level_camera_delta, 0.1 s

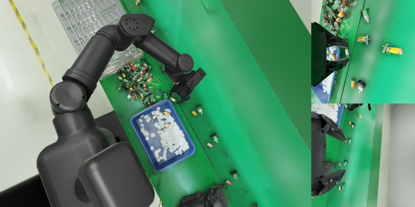R 310 814 -328, 64 59 50, 61 0 -79, 108. L 109 1015 113, -19 96 -19, 70 0 -71, 47. Camera 1047, 0 100 8, 100 0 0

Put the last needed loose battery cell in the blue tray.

L495513496500500501501
